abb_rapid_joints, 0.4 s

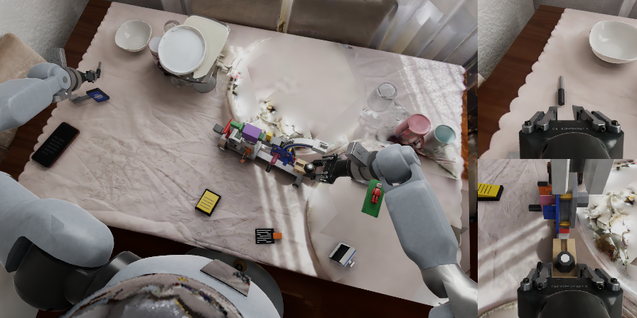R joints -17 53 -37 76 14 -20 -64, 480 -64 58, -6 59 -80, 100 4 -5, 38. L joints 53 -5 22 -64 -108 16 -6, 455 774 56, 54 32 -78, 52 -85 1, 26. Camera 100 -12 1011, 31 16 -94, 46 -89 0
T_ROB_R: MoveAbsJ [-16.5,53.0,-36.8,76.3,14.3,-19.6,-64.2], vmax, fine, tool0;
T_ROB_R: g_MoveTo 38.0;
T_ROB_L: MoveAbsJ [52.7,-5.4,22.0,-64.1,-108.4,16.3,-5.9], vmax, fine, tool0;
T_ROB_L: g_MoveTo 25.8;

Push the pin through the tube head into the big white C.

T_ROB_R: g_MoveTo 0.0;
T_ROB_L: MoveAbsJ [52.4,-6.0,21.9,-63.1,-107.9,16.5,-5.9], vmax, fine, tool0;
T_ROB_L: g_MoveTo 26.5;
